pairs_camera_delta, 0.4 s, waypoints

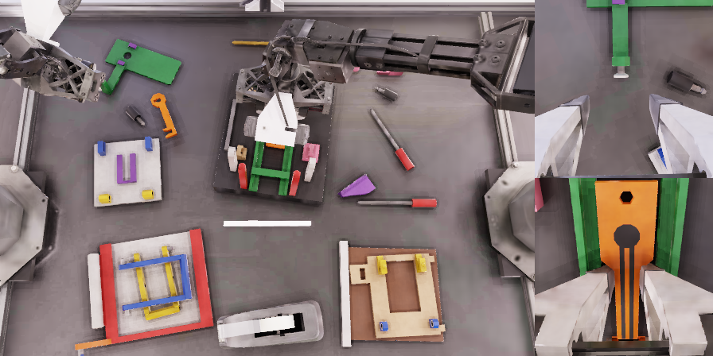R 22 -116 827, -2 36 93, -99 -13 3, 16. L -303 -163 770, 13 -7 99, 93 35 -10, 41. Camera 798, 1 -30 -96

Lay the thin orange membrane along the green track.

R: position x=+1 y=-10 z=+6 rotation rx=+0.0 ry=-0.1 rz=+0.5 grip=-16 | L: position x=-1 y=+0 z=+1 rotation rx=+0.1 ry=+0.0 rz=-0.3 grip=-1
